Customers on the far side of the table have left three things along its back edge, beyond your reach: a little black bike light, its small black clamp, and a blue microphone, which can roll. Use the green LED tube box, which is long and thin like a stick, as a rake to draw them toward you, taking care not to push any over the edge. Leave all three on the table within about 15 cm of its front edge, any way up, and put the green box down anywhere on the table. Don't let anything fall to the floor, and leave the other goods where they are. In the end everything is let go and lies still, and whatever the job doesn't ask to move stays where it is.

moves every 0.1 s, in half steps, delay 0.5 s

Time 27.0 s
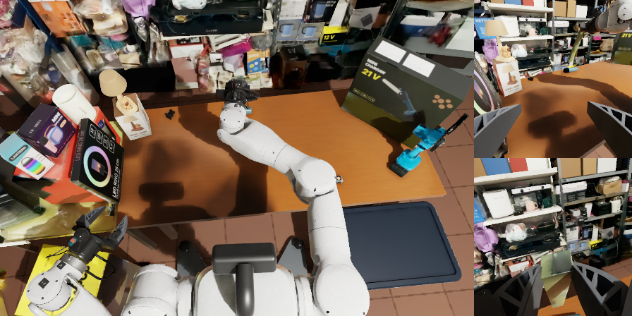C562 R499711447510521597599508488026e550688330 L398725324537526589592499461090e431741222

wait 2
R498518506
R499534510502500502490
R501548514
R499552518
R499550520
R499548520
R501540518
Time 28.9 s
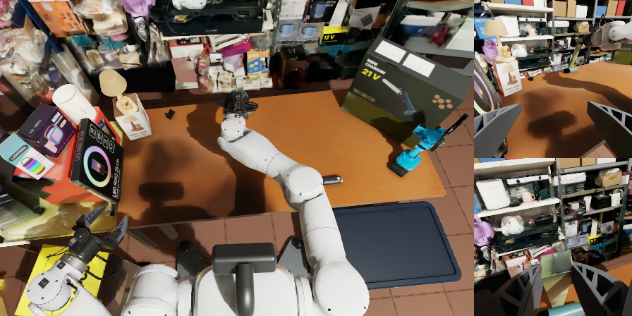C562 R499729447511523597599508487026e546696329 L398725324537526589592499461090e431741222

R503490428492498503490
R503490428492500501490
R501490430492500501490
R500492440492498501490
R502492448494498500490
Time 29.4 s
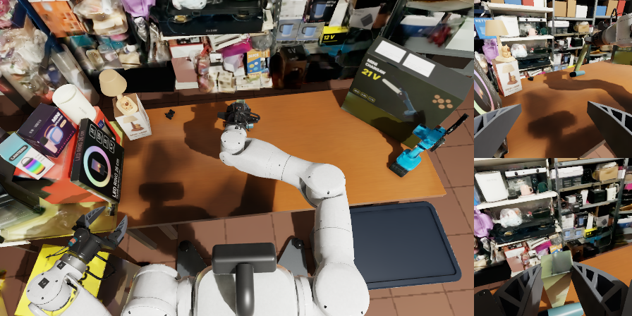C562 R500728430511530595599506486026e560694329 L398725324537526589592499461090e431741222

R503492462
R500494472496500500490
R501496486
R500494496
R502496500
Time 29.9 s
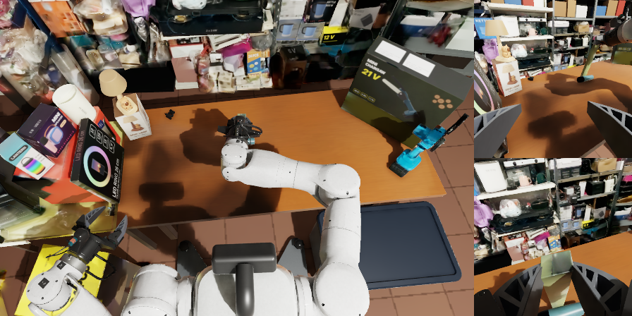C562 R501727413511536592599505486026e568692328 L398725324537526589592499461090e431741222

R502496500
hold
hold
hold
R501498486
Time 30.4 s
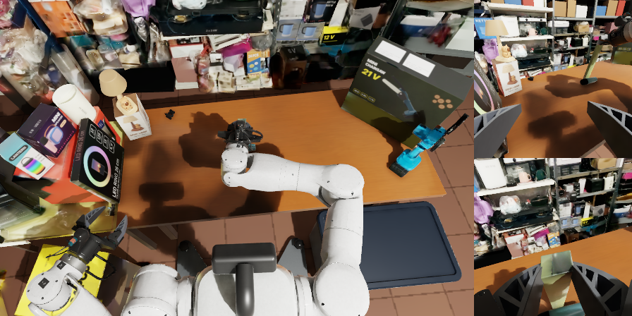C562 R501727408511538592599505486026e570692328 L398725324537526589592499461090e431741222

R500498470498500500490
R497498452494500500490
R498498442492500501490
R499496434494498500490e502410504
R503496430494498498490
R505492431496498494490
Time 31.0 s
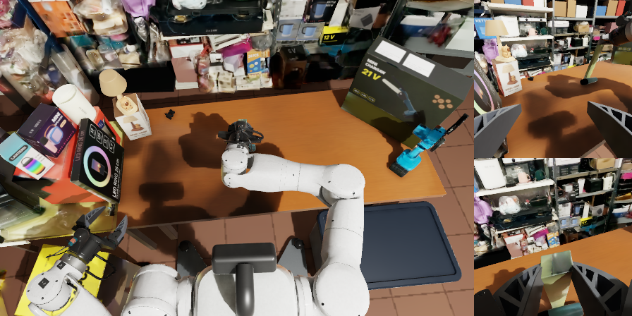C562 R502726406511539591599505486026e570690328 L398725324537526589592499461090e431741222

R503496430494498496490
R503496430494498496490
R503498430494498498490e477420482
R502498440494498498490
R502498448496498496490
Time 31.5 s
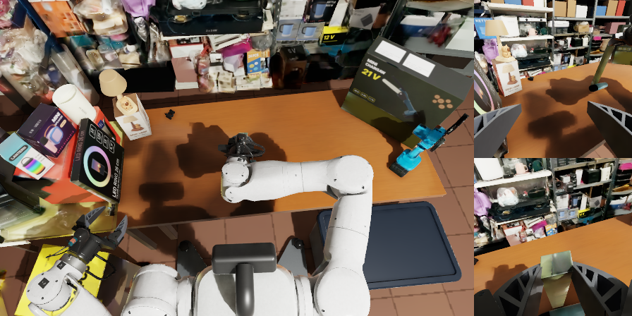C562 R502726390511545588599505485026e571675328 L398725324537526589592499461090e431741222

R503500460496500498490e483458485
R500498472
R499498488
R500502496e496490496
Re498490496
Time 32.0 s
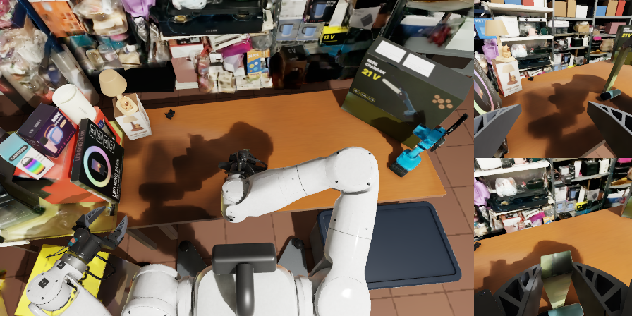C562 R503725373512551585599503485026e566656324 L398725324537526589592499461090e431741222

hold
hold
hold
R499484514
R498466530
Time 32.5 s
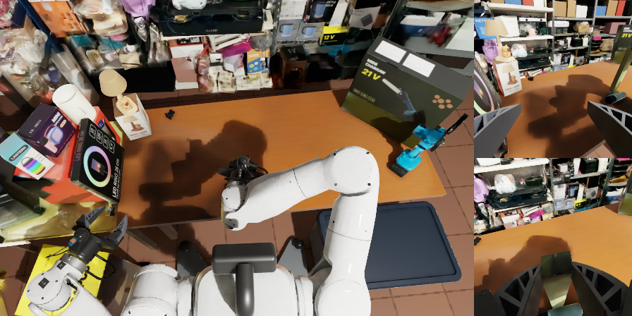C562 R503725368512552585599502485026e564650322 L398725324537526589592499461090e431741222

R507436546501500510490 Le490478473
R518420553499498516490e559456458 Le487472463
R545420541502498536490e610468438 L521502513491502489500
R568424525505498550490 L538492531490500477500
R581452512500496554490 L566480556488500465495e480494503
R575460513500496556490 L583476570483500451495e477504522
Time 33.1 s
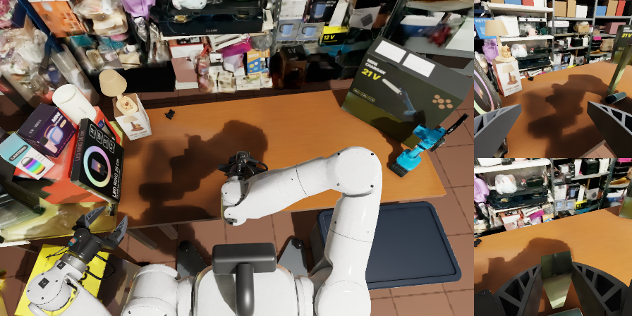C562 R503720371511552584599502486026e568649320 L398725325537525589592500462090e430740222

R569478515500496556490 L600482577478504445495
R565490516500496556490 L604480583480504443500
R557506518498496556490 L606478585480504443500
R552516521498496556490 L614500586468504436500e429472513
R544530523498498554490 L631510593461504427494e453498547
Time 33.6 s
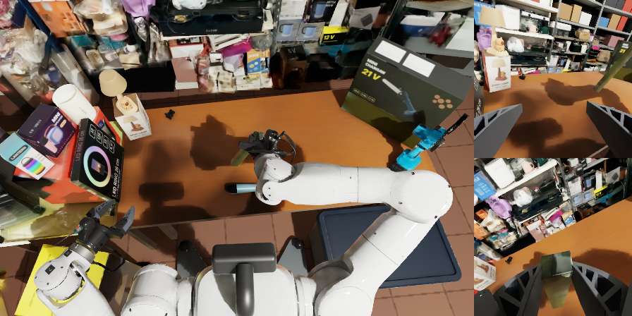C562 R515704379486551585592538492026e597652304 L407723332542525587590475464087e427738221

R536540524500498554490 L643514600458504421494e461510567
R522552525498496554490 L650516604458506417495e463512579
R514560525496496554490 L647526598456508419500e478518588
R500566526497496550490 L622528578466508436500
R486570525497494548490 L597522567472504448500
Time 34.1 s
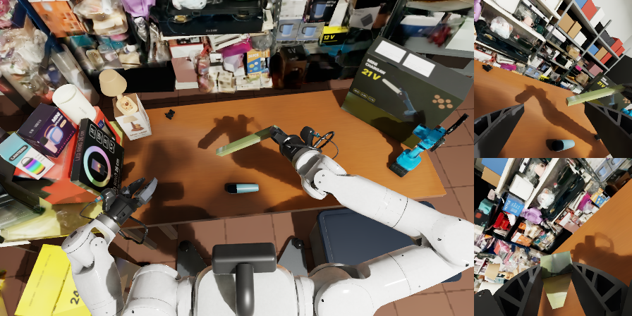C562 R527702383457536583562579498026e618672284 L427717351552516584570435470082e419739229

R481560517498494536490 L569520547477504461494
R483546513498498524490e483536537 L550518531484504471494
R490522507499498514490e491528517 L523520512487502485500
R498506504 L512522499489502493500
R502496504 L504522496492500499500
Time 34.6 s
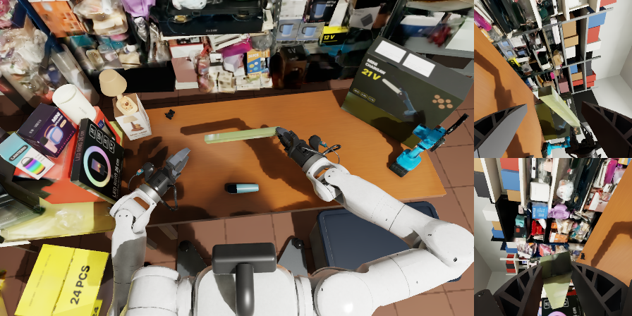C562 R529714390441509580516599501026e619681283 L457718375560502580517402490076e416743246

L504522496492500499500
L506522494492502497500
L506522494492502497500
L504518496492500499500
L502512498
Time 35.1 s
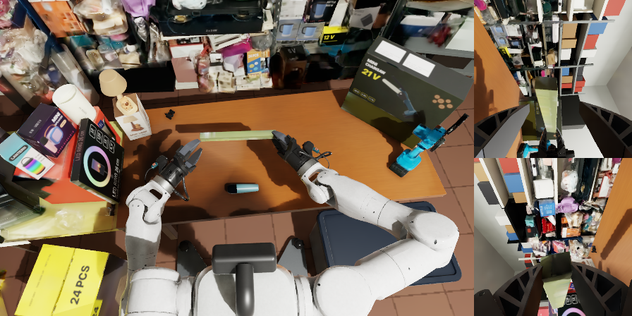C562 R526721392439500579500600500026e616686290 L465718381561497579501400496070e421747254

L502504496
hold
hold
hold
hold
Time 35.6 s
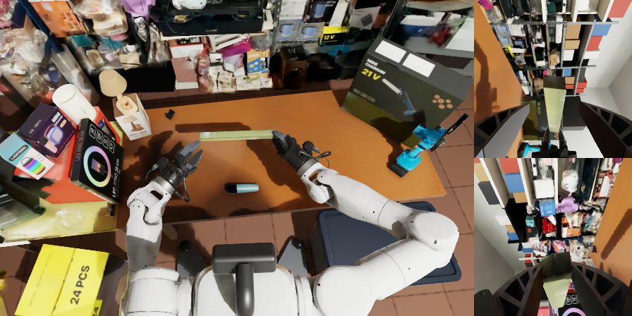C562 R526721392439500579500600500026e616686290 L465721381561499580500400499070e421747253

L509498521
L521496543502500500500
L530492554504500500491
L534490554502498500491
L533490548502500500486
L531492540502502500490
L516494523502500500460
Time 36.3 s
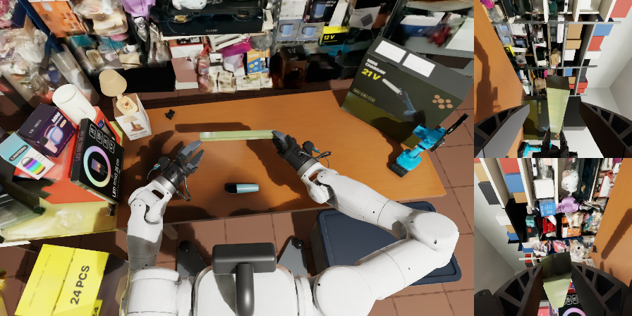C562 R526721392439500579500600500026e616686290 L467721383561500579500400500070e421747255

L507492508502500500460
L502496502500500500461
L500498502500500500472
L500500502500500500473
L500500502500500500473
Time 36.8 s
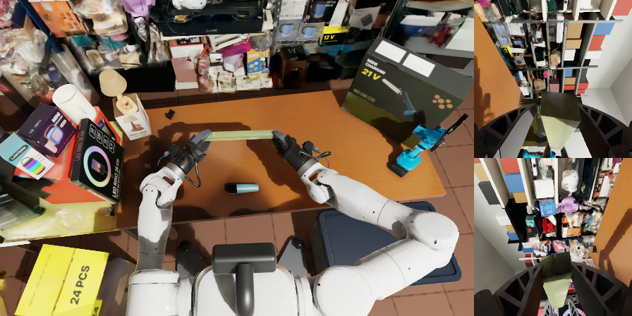C562 R526721392439500579500600500026e616686290 L474721394561500580500400499046e425748267

L500498500
L500500500
hold
hold
R498500500500500500533
R498500500500500500533
R500502500500500498527
R502504500498502498508
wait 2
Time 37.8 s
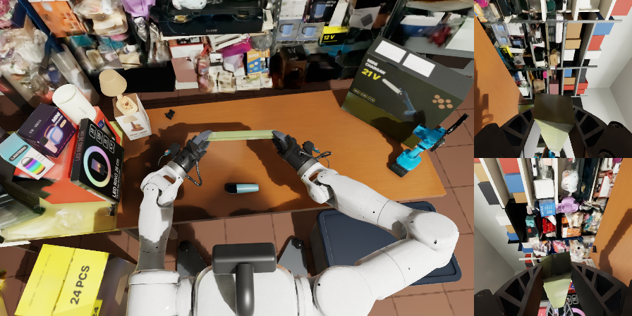C562 R526721392439500579500600500028e616686290 L474720395560499580500400499028e425748268

hold
hold
R515500485500500500506
R526500468500500500506
R542500447500500500514 L482492507500498506490
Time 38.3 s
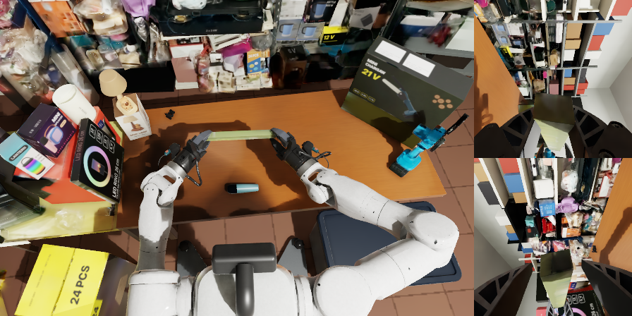C562 R526721392439500579500600500058e617686289 L474720395560499580500400499028e425748268

R552500434500500500512 L463484517501494514490
R568496435500502500515 L434468529504490524490
R576492439500500500509 L420458536504488530490
R583486454500502500509 L413452542504486536490
R584484464500502500506 L413454544505486538490
R562484476500502500505 L417454544507486538490
R547488487 L421458546504486536490
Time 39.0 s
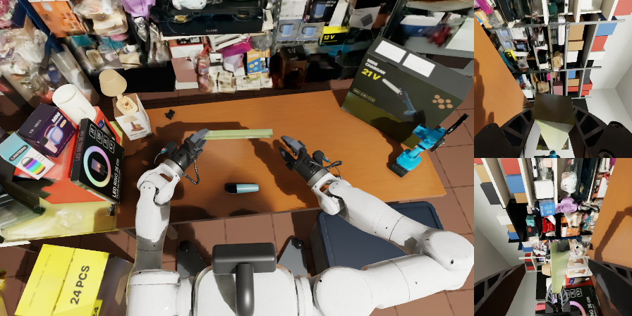C562 R535721381438500579500600500076e621686276 L469720397559504581507400500028e423747270

R522494493 L431464545504488536490
R510498499 L435466545505488538490
L443472544502486536490
L447474546504486536490
L453480545504488536490
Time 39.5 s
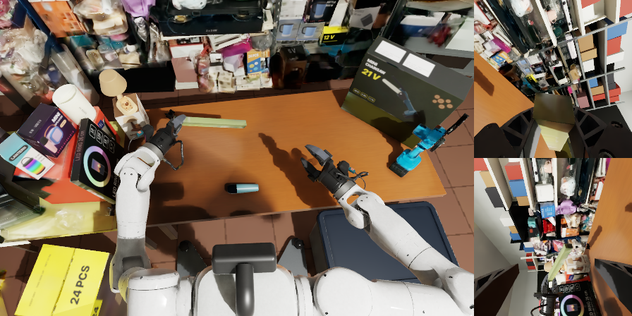C562 R553718370439500579500600499088e624685255 L449711407545519587538408500028e412738280

L455484547504488536490
L459488547504488536490
L463494549502488534490
L467502550502488534490
L471504550504488536490
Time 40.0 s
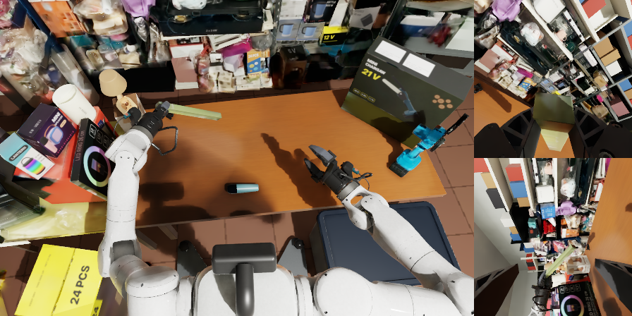C562 R555717370439500579500600499089e623685252 L434706418526529592567425504028e406729290

L476512552504488534490
L478518554502488534490
L480528556502488534490
L482530555504488534490e533490536
L483534551502488532490e536492534
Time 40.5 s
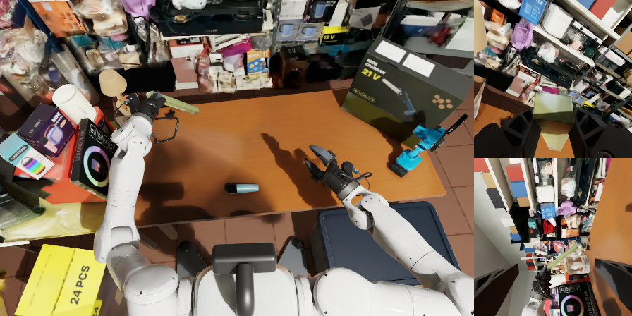C562 R555717370439500579500600500089e623685252 L424707430506532594586451512028e406721299

L489536549502490526490
L493526539501494520490
L494518526501496514490
L495502514502496506490
L498498506
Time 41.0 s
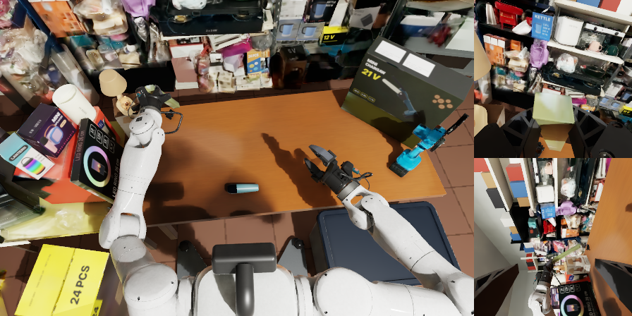C562 R555717370439500579500600500089e623685252 L417714444485528595596480521028e410718306

L498492502
L498494500
L498494500
L498494500
L498496500
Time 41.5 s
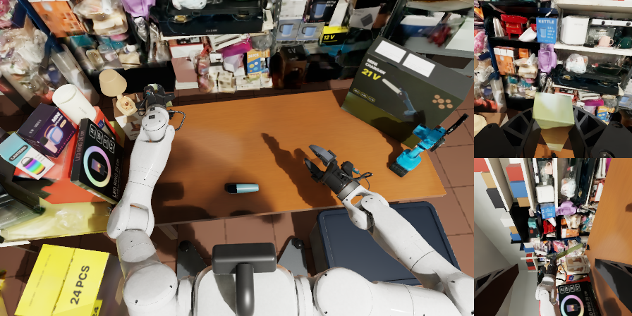C562 R555717370439500579500600500089e623685252 L416720451477525594596492526028e416716311

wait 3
L505512510500502502490
L513524519498504502490
L518542523
L516544525500504502490
L507542520
L501536514
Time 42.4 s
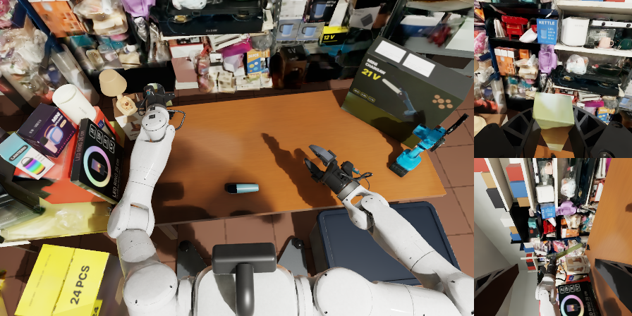C562 R555717370439500579500600500089e623685252 L416720451477524594596492526028e416716312

L499518492498500498490
L500506472
L489502463496500498490
L481508459494500500490
L479506459496500500490
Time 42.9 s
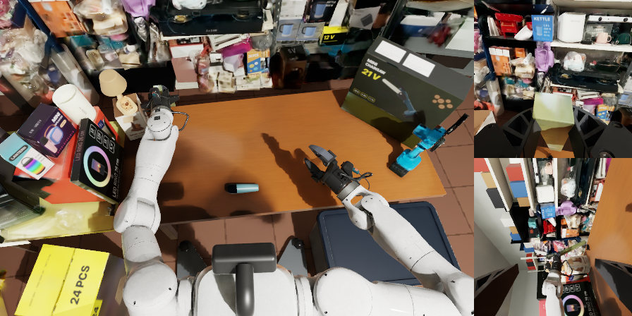C562 R555717370439500579500600500089e623685252 L418729457479524595597494523028e420715314

L481508457496500498490
L485508455494500498490e480524465
L491506455494500500490e484524465
L498506446494500498490
L502508438492500499490
